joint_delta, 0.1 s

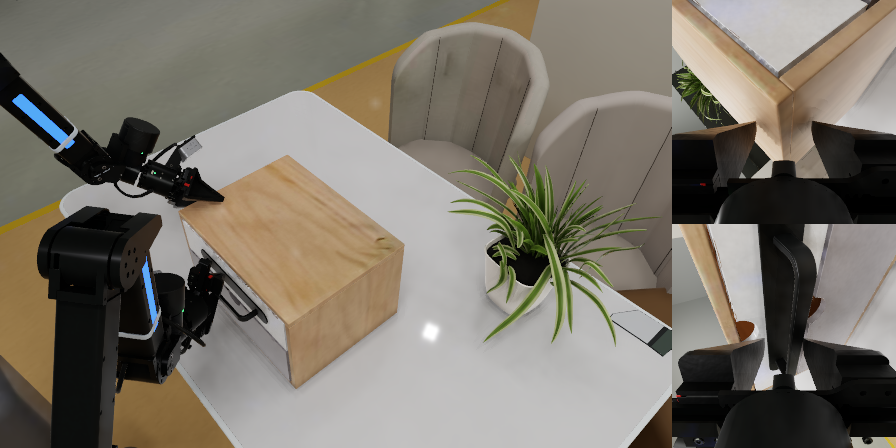R joints 39 126 30 72 12 -77, 345 -12 160, 80 43 -42, -46 -1 -89, 39. L joints -4 117 50 32 35 -36, 454 143 195, 63 -59 -51, 5 68 -73, 52. Camera 58 -623 956, 49 51 -71, 72 -69 -1

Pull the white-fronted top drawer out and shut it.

R507481481468503539501 L494507500478479500498
